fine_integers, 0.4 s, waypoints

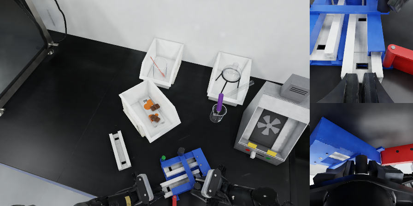R 339 -106 67, 10 71 -70, -99 13 0, 22. L 294 10 29, 53 -67 -52, -78 -62 -1, 2. Camera 171 -8 790, 51 16 -84, 30 -95 1
33925,-10585,6676,-16213,18487,6760,2204,29405,1048,2942,21774,-10597,12321,234

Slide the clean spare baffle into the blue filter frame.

33517,-10312,6693,-16460,18261,6869,0,28452,2005,2792,21843,-10561,12176,235
